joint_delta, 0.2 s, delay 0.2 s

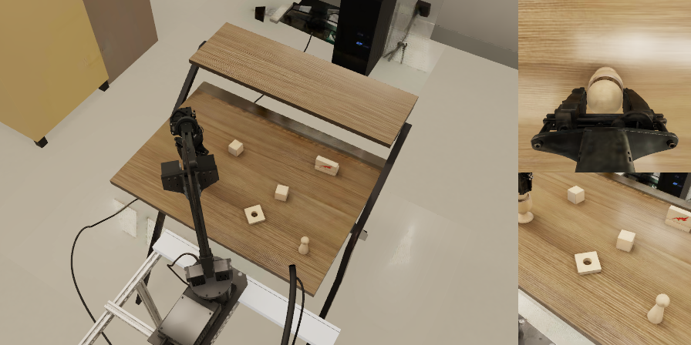R joints 42 15 9 1 68 41, 251 219 87, -3 -2 -100, 1 100 -2, 41. Camera -331 -321 1102, 50 29 -81, 50 -86 0

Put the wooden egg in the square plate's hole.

R498483498499508499490
